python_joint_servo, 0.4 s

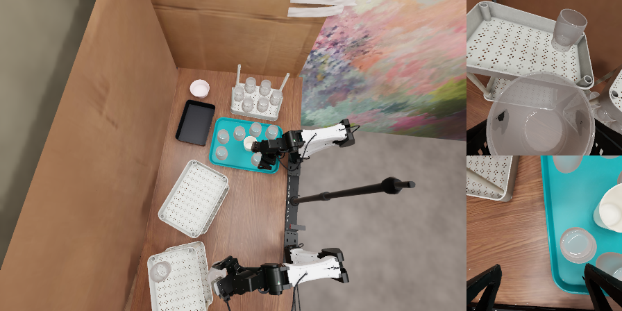R joints 16 52 49 -63 -5 28, 202 -181 179, 40 18 -90, -14 -96 -25, 82. L joints 13 69 78 -46 -1 -17, 346 334 343, 77 19 -61, 40 -89 23, 69. Camera 314 125 1310, 3 -27 -96, -99 -11 0
right.servo_j([0.281, 0.910, 0.855, -1.105, -0.080, 0.496])
right.gripper.move(0.082)
left.servo_j([0.230, 1.206, 1.363, -0.803, -0.012, -0.299])
left.gripper.move(0.069)

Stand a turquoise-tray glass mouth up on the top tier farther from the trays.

right.servo_j([0.286, 0.990, 0.884, -1.209, 0.054, 0.455])
left.servo_j([0.299, 1.257, 1.399, -0.723, -0.108, -0.144])
left.gripper.move(0.052)
